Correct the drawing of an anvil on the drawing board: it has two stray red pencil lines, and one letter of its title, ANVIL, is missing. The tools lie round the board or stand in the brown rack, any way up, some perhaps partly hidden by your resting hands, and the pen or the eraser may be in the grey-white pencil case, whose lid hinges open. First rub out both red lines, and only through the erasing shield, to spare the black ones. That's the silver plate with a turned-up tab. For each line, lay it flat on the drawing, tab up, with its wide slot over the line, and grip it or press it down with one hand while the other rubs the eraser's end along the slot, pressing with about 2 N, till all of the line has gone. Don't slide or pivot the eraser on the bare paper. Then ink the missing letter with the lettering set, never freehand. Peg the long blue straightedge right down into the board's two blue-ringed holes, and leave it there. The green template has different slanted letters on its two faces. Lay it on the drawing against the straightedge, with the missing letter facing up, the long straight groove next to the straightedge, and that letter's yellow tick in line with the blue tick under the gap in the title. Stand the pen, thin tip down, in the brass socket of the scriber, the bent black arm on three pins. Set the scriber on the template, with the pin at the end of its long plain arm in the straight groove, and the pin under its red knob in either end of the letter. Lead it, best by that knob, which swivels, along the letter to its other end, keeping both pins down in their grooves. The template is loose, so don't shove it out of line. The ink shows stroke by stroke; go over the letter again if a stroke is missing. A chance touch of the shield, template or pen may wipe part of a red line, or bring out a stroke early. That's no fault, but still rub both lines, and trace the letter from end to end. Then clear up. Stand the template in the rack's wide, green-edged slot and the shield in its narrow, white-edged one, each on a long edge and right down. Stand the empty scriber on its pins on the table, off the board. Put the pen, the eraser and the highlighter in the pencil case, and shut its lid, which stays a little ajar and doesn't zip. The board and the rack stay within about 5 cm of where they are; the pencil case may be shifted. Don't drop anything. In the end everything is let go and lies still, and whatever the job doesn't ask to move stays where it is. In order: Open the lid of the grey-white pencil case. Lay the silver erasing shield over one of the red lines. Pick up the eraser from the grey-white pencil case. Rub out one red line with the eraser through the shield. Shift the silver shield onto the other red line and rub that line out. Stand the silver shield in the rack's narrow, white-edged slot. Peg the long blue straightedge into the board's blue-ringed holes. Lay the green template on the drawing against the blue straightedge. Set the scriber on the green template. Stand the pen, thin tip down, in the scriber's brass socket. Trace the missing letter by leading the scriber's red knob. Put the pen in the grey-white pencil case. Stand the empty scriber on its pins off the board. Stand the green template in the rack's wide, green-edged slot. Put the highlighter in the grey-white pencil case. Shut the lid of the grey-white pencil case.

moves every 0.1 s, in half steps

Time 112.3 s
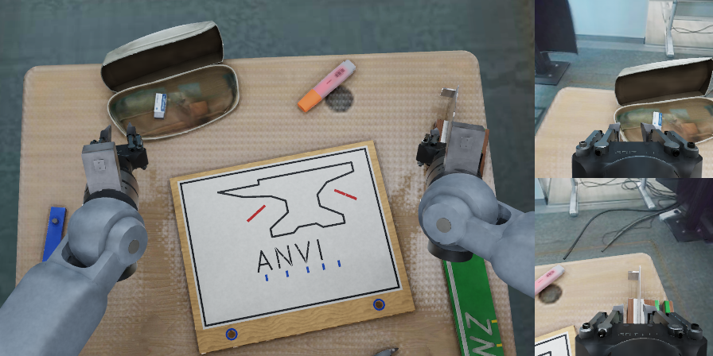C574 R576805356514577563599496483026e637723260 L446809359489567574599500514030e411744225

R506492502502506502500e501508488
R504494500
R502492500502504502500
R502492502
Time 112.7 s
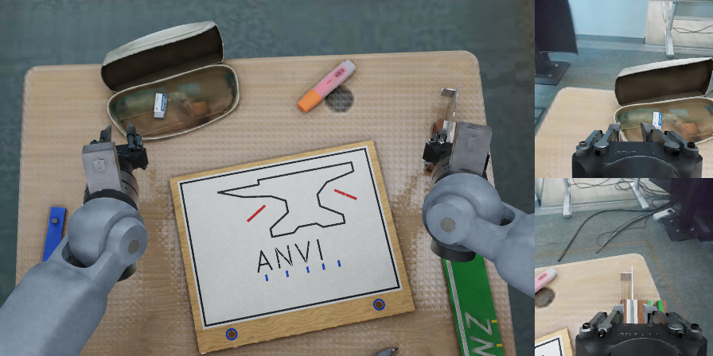C574 R580805355516576562598496480026e637723258 L446809359489567574599500514030e411744225

R496494504
R494494504
R492494503
R492494503
R492494503
R492494503
R492494503
R494494502
